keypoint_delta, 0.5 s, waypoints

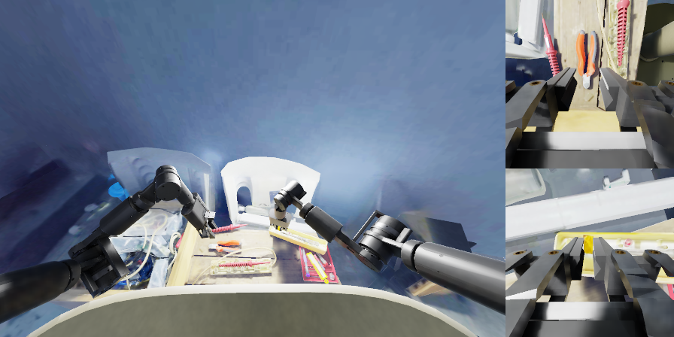R 137 781 462, 11 96 27, 93 0 -37, 11. L -174 647 367, 25 97 1, 1 1 -100, 29. Base. Camera 818, 0 63 78, 100 0 0

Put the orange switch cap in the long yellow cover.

R500502499489501505513501495 L500500500500500495500500504 B500500500
